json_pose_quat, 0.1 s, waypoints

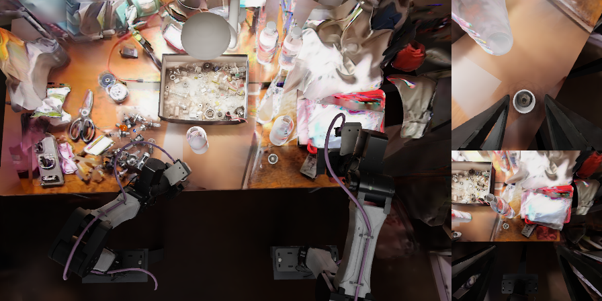R 283 -352 314, 47 0 -88, 1 -100 0, 90. L 276 97 21, 35 -53 -77, -82 -57 2, 52. Camera 83 -57 1254, 22 0 -97, -2 -100 0
{"right": {"position": [0.283, -0.352, 0.314], "rotation": [0.000, -0.970, -0.003, -0.244], "gripper": 0.090}, "left": {"position": [0.276, 0.097, 0.021], "rotation": [0.167, 0.835, -0.434, 0.293], "gripper": 0.052}}

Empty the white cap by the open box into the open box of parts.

{"left": {"position": [0.281, 0.097, 0.014], "rotation": [0.154, 0.840, -0.429, 0.296]}}
